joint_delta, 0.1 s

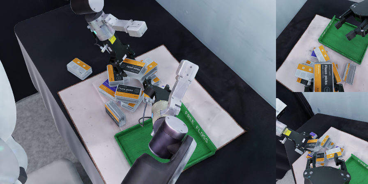R joints 24 42 -24 -102 63 47 19, 477 -61 207, 42 82 -39, 71 -57 -42, 53. L joints -91 47 101 -104 -83 51 1, 457 96 149, 32 -35 -88, -84 -54 -9, 57. Camera 141 -550 932, 30 54 -79, 88 -48 0

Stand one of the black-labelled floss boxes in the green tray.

R490451502543522469509499 L631540436415390295756459
